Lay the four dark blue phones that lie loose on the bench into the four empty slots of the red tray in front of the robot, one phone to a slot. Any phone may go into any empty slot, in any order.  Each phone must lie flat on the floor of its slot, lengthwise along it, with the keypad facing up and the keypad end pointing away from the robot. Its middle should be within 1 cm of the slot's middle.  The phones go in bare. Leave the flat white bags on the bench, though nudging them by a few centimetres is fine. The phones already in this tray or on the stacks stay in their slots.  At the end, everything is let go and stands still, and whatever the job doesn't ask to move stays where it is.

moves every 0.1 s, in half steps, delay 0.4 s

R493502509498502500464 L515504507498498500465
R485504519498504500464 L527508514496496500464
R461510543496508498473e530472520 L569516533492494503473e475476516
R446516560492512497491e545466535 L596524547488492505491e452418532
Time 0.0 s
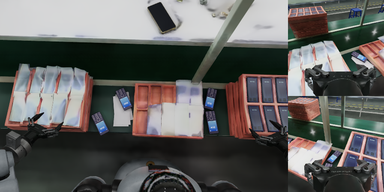C572 R630754305470562573593503535103e625715163 L400755310533561573591500459102e399719170

R423526570486512495500 L628534549484494505500
R416526582486514497500 L630538549482490505500
R410536585484514495500 L634538548482490505500e408440643
R416546582481516493500 L634538550482492505500
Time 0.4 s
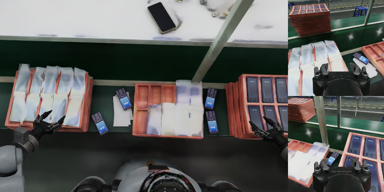C572 R626756313478564573596503527068e630712169 L410757317527564572594499466067e394714176

R421560578478516496500 L634540552482490505500e424508728
R429572577476516498500 L632542557482486505500e453510762
R449584572474518498500 L626554555480480505500e491500783
R462598561470520500500 L616568552478474504500
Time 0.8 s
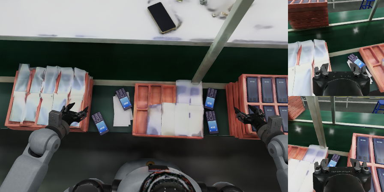C572 R613762330491572569599502511067e645704191 L433765329518573566597498476067e379701203

R479612548468522500500 L592588545478466502500
R491618541468520500500 L573602543478458500500
R500618532468520500500 L550622528474450500500e605492671
R506612530470520500500e465486625 L534630522476446498500e606494637
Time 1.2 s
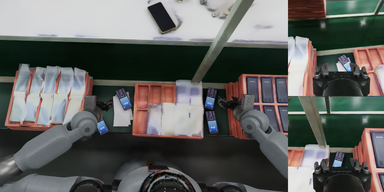C572 R602779344499584555600503496067e655702228 L459775339507582557600498491067e376702252

R508594523474516500500e464480605 L510610523482452501500
R514572523480512497500 L505596516484458501500
R509546519488510499500 L503566510488472501500e549504543
R505534510492506501500 L503540508492482499500e536486529
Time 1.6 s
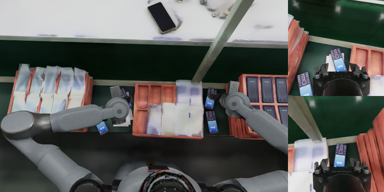C572 R600802350504594534598503481067e651702255 L472798344492590542597497525067e393703288

R504518502e489486521 L495514512498492500500
R502508498e493482513 L496504506
hold
hold
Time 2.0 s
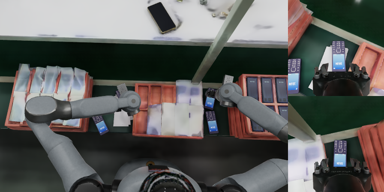C572 R601812354506597524597501475067e646700268 L474812346485594530589500545067e404705300

hold
hold
R502512506498500500500 L496510506504500502500
R507524510494502500500 L493520513506502504500
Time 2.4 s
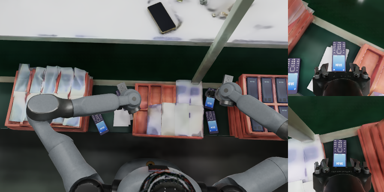C572 R601813353506597523597500474067e645699270 L474813346484594530589500546067e406704301

R513550513488504501500 L489544521508502505500
R517568517486504503500 L484560529513502507500e530508520
R517568513490504501500e468500550 L485562519506502506500e530504520
R515556507494502500500e471494542 L487548511
R510536503 L493532511
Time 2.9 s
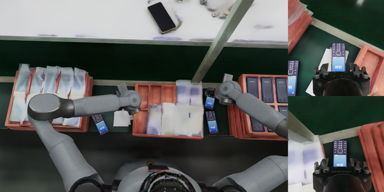C572 R602817355505598520596501473067e643699274 L473816350483592535590500544067e407705302

R508524503 L494528502
R502516498 L498514502e513492509
R502508496e489486513 L498508500e513484509
R502506498500500498476e489480513 L498500504502500500476
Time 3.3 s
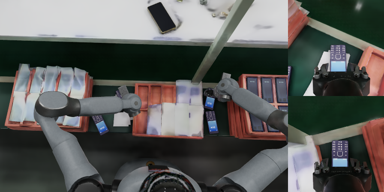C572 R604828358504599515596501472067e638700281 L471826352481591538590500544067e411706305

R504502500500500498476 L496502502502500500476
R500502500500500500482 L498502500502500500483
R502500500500500500489 L498502498500500500489
R502500500500500500489 L498502500500500500489
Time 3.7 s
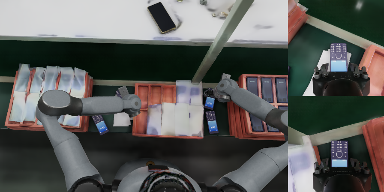C572 R604831357504599515596500472061e636700283 L471828353481591538590500543060e413706306

R502500500500500500489 L498502500500500500489
R500486498 L498490500
R498470498 L500480500
R487434493 L502450498
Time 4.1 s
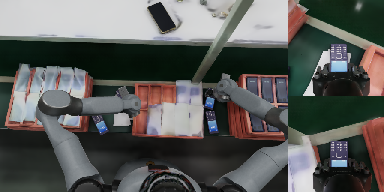C572 R604831357504599515596500472054e636698284 L471828353482590539590500543054e413705306

R477406490 L504428498
R443414488502494502490 L508416501
R414436482502490502490 L508420499
R382472475500486500490 L522442500500508500490
R362492480500482500490 L534464504500514500490e498496498
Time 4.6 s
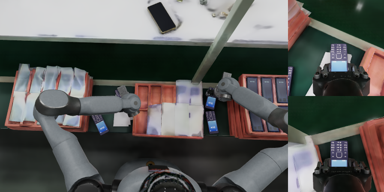C572 R603820356505599514596499471054e637694282 L470820353481590538590501544054e411702305

R353504487500480502490e450522560 L558492502500526500490e513510509
R359508494500482502490e444534562 L578508502500536498490
R360508504500484502490 L590518501498542498490
R360506510498484500490 L589518510500542500490
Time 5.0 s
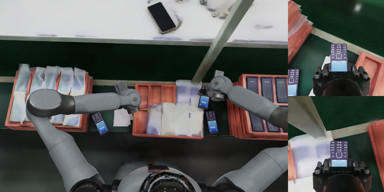C572 R582812353504599516598500479054e634691285 L473809353482590539592501539054e410696304

R383506513500486500490 L573516509500534502490
R403504513500488500490e443536540 L559512506500528500490
R438504507500492500490e468536522 L538508505500518500490
R454502503 L522506502500510500490
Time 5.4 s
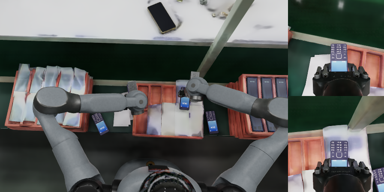C572 R555813353502599515599500490054e622695297 L491811355495590542599500512054e415697307

R482502501 L512502501e515490507
R492500501 Le510488503
L500496504
L500498504
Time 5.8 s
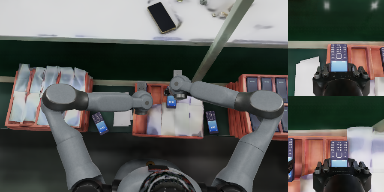C572 R541814355501599516600500496054e613699304 L499813355501590543600500497054e421698310

hold
hold
hold
hold
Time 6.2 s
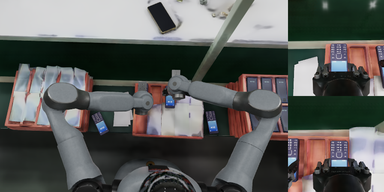C572 R540814355500599516600500496054e611700305 L500813355502591542600500497054e422697311

R496510504 L498508498
R493518509 L496518496500502502490
R493524509 L494528494
R496524504 L496530494
R500526500 L498528498
R502524500 L500526498e517494507
R502520500 L498522498e517490507
R502516500 L496516500
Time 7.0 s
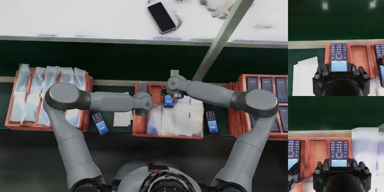C572 R539818356500599516600501496054e610702305 L499817355501590543600501496054e423698311

R502512500500498498506 L496508502500500500506
R502506500 L500506498
R500504500500498500514 L498506498500500500514
R502504500 L498506496e508490503
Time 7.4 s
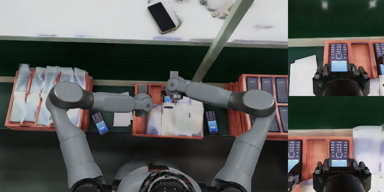C572 R539821356500599516600500496054e609704306 L499821355501590543600501496054e425698312

R502504500 L498506496e508488503
R500504500500500500496 L500506496500502500496
L500506496
L500506496
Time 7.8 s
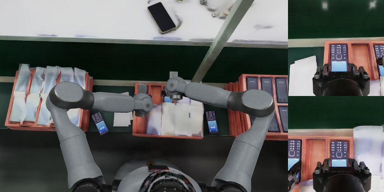C572 R539822356501599516600500497058e609704306 L499821356501590543600500496059e426698312

L500504496
L500502496
hold
hold
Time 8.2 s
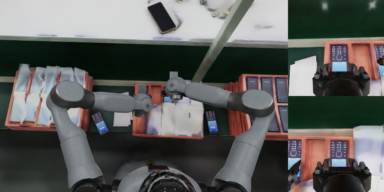C572 R539822356501599516600500497055e609704306 L499821356502590543600500496057e426696313

R500484500 L500486498
R500468500 L500472498
R504438498 L498440498
R510416497 L496418496500498500500
R537436479502496502511 L476434480500492498510
R561466461504494502511e578488448 L455464461500486498510e440500470
R596496435502494500509e599500427 L421496434500480500507e425520461
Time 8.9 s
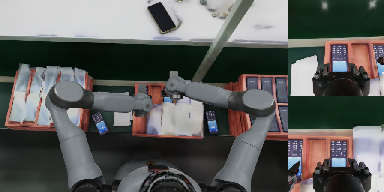C572 R539818356501599515600499497055e611701305 L498817354501590543600501496057e424694311

R605506422502492502500 L412508418500476498500
R614510413502492502500 L401516405498474500500
R614508413502494502500 L401514407498474500500
R612508416502494502500 L401514407498474500500
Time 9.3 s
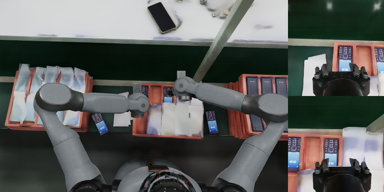C572 R551809350500598518600500500065e623697295 L489808349497590544600500506065e414691306

R612510418502492500500e576490366 L401514409498474500500
R610510418502494500500e566492355 L403514411498476498500
R610508418502494502500 L401512413498474498500
R593506429502496502500 L418510426498478500500
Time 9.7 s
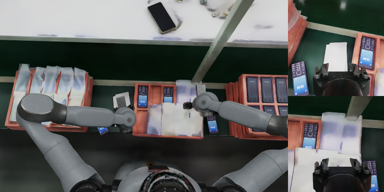C572 R574812334499598521600500506066e642697273 L468811331489590542597500526065e399693295

R578506442502498502500 L433508439500482500500
R547502462 L457504461500488500500e466512442
R534502473 L472502474498492500500
R511498491 L491498491
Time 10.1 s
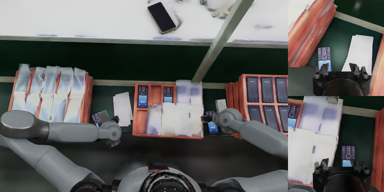C572 R596814320498597523599499512066e653698246 L448814315482590539591500542065e386695280

R504498496 L498498496
hold
hold
hold
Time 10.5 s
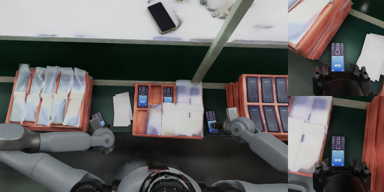C572 R603815314497597524599500512066e656700232 L442815309479590537588501548065e381697272

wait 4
R498510506 L495510508
R495522512 L491520515
R494546523500502500500 L480542528
R492564527 L477560536
R497562516 L476558530
R501554508 L483550519
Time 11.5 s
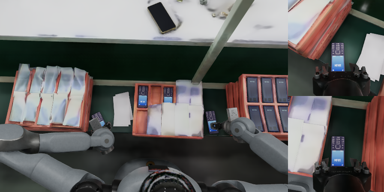C572 R603816316497597524599500512066e655700234 L441816310480590538588500548065e381697272

R502540504e489492547 L491536509
R502530502e491490539 L492526507
R502514502 L494514504e511494517
R502506502 L496508502e511488515
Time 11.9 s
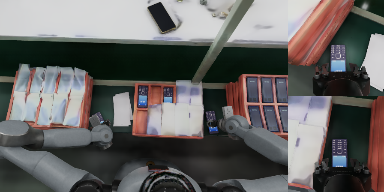C572 R601826320497597524599501511066e654699246 L438826315480591537588500547065e383700276

R500502502502502500477 L496504504502500500477
R500504502500502500477 L496504502502500500477
R500504498500500500483e497494512 L496502502500500500483
R500504498500500500489 L496502500500500500489
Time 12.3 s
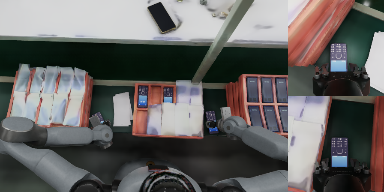C572 R601830320497597524599500511066e653698251 L438829316480591537588500547065e385700279

R500504498500500500489 L496502500500500500489
R500504498498500500489 L496502500500498500489
R500504498 L496502500e505496508
R500504498 L496502500
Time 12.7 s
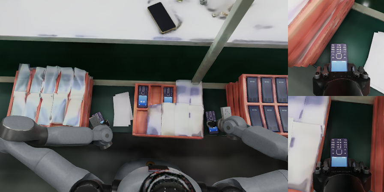C572 R601830320497597525599500510054e652698252 L438830316480590538588500547054e385700280

R500504498 L496502500
R500504498 L496502500
R500504498 L496502500
R500504498 L496502500
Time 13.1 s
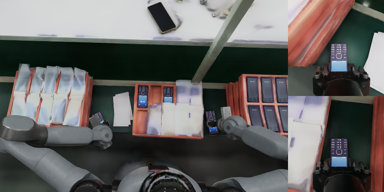C572 R601830320497597524599500511054e652697252 L438830316480590538588499547054e385699280

R500504498 L496502500
R500504498 L496502500
R500504498 L496502500
R498488498 L498492500
R498472498 L500482500
R496432500 L514454501
R492402505 L526434496
R464406523 L552420498502508498490
R440426534506502502490 L570418499500514498490
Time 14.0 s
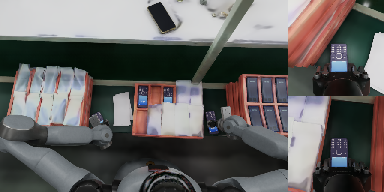C572 R601828319497597523599500511054e653697250 L437828316479590538588500548054e385698279

R407462547504502500490e466452613 L596442501500522498490
R384486557504502500490e442452661 L609468504502526498490e547504565
R376502557502500496490 L614490500500530498490e560518576
R374506557500504498490 L616500498500532498490
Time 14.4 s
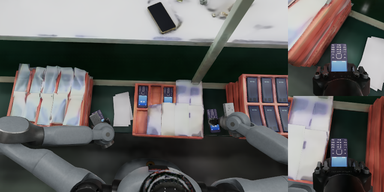C572 R596812321497597523600501509054e652694250 L444815316480590538589501545054e387694281

R370506560500504500490 L616504500500532498490
R370506562502504500490 L612506502500530498490
R370506562502504500490 L607506504500528500490
R368504562502504500490e400542589 L600504503500526500490
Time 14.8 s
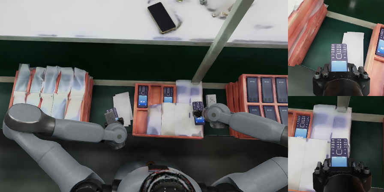C572 R572811331498597524600501505054e640688275 L466811317488590542597500526054e398694293

R370504564502506500490e401552577 L582504502500522500490
R368506560500506502490 L566502501500518500490e560492532
R388504552502506500490 L544502501500512500490e546486521
R407502547 L528498504502508500490
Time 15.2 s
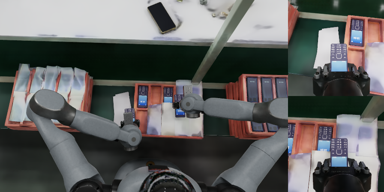C572 R547812343500597524600500502054e620691298 L487812317497590543600500506054e413696306

R438502531e455542519 L510500501
R459502521500504502490e478542508 L506498500
R480504507
R490500505
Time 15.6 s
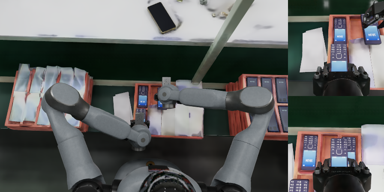C572 R525813352501597524600500498054e603699309 L497813318501590543600501497054e423696311

R496498502
hold
R496500500
hold
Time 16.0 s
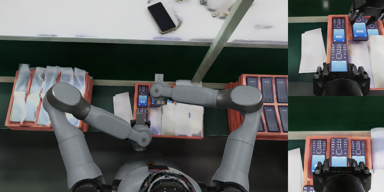C572 R520813355501597524600500497054e598703311 L497813318501590543600501496054e424696312

hold
hold
hold
hold
R500510498 L500510500
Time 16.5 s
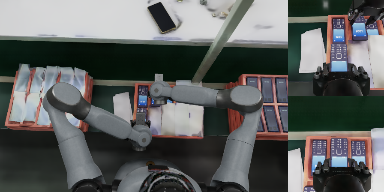C572 R520813355501597524600500496054e598704311 L497813318501590543600501496054e424696312

R500520498500498500490 L500522500498500498490
R502526498 L498528500
R504526498 L494528500e515506507
R504526500 L496526500e519502509
R502524500 L496524502
R504522500 L496520504
R502518500 L496520502
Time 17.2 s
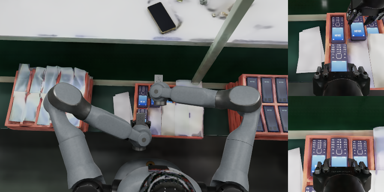C572 R520817355500597524600501497054e598706311 L498817317502591542600499496054e425697312

R502512500500500498506 L496512502500498500506
R502506500 L496508500e514494505
R502504500500500500514 L498506500500498500514e514490505
R504506500 L498504504
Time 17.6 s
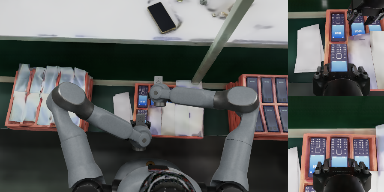C572 R520821355500597524600501497054e597707311 L498820318502591542600500496054e427698313

R502504500 L498504504
R500504500500500500496 L500502504502500500496
R500504500 L502502504
R500504498 L502502504
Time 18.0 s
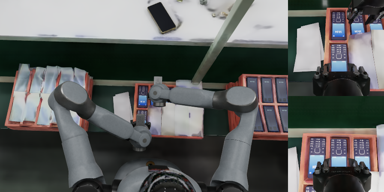C572 R520822355501597524600500497059e596708311 L497821317501591542600500497059e429698314

L500502504
L498502504
L498502504
R500500500 L500500500
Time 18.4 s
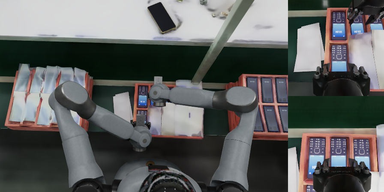C572 R520822355501597524600500497056e596708311 L498821317501591542600500496056e429697314

hold
hold
hold
R500484500 L500484498
R500468500 L500468498
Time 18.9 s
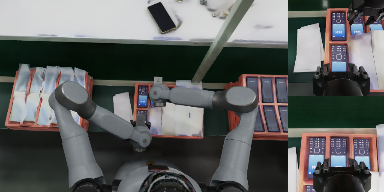C572 R520822355501597524600500497056e596708311 L498821318502590543600500497056e429697314

R506430498 L494432494
R514400495 L487406487
R529406480502500502540 L472412472500502500540
R542426465502500502540e568476469 L459432457500502500540e427472459
R540456465500500500536e556494474 L461460459498502500536e435492465
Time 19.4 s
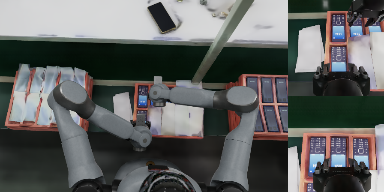C572 R520817353502597523600499497056e599705310 L497815317501590543600500497056e426693312

R520470478500500502517 L478476470498502498517
R509486489500500500507 L489488487500502500507
R504492500 L493496492
R500494502 L498500496
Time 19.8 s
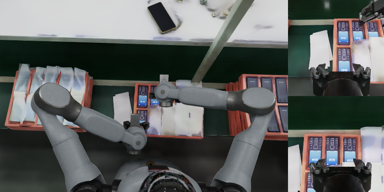C572 R527802348501597524600499497096e607698307 L490801312501590543600500497095e417686307

R500494502
R500494504
R500496504
R500496502
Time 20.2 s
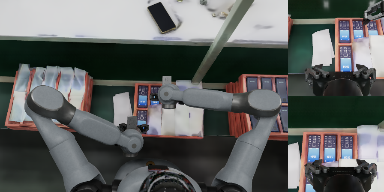C572 R529801346502597524600499497102e610698305 L489799311502590543600500496101e413685305

hold
hold
hold
hold
hold
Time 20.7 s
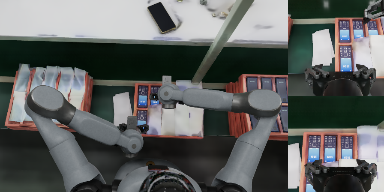C572 R528800347501597524600499497102e610698305 L489799310501590543600500496101e413685305

hold
hold
hold
hold
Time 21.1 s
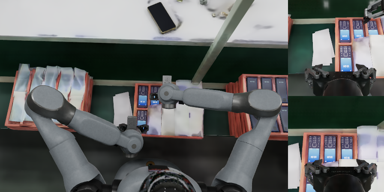C572 R528800347501597524600499497102e610698305 L489799310501590543600500496101e413685305

hold
hold
hold
hold
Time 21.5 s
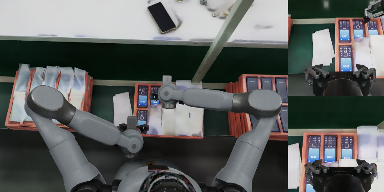C572 R528800347501597524600499497102e610698305 L489799310501590543600500496101e413685305

hold
hold
hold
hold
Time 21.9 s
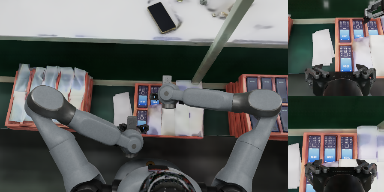C572 R528800347501597524600499497102e610698305 L489799310501590543600500496101e413685305

done
